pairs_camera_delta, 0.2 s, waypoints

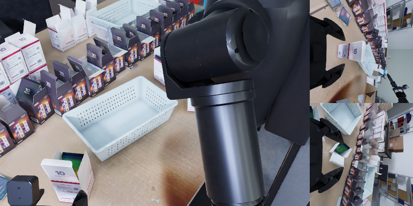R 112 -291 1139, -75 26 60, 34 -63 70, 92. L -231 220 736, 5 -23 97, 100 1 -5, 92. Camera 770, 0 -75 -67

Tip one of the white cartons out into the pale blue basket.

L: position x=-8 y=+17 z=+26 rotation rx=+1.1 ry=+2.3 rz=+3.7
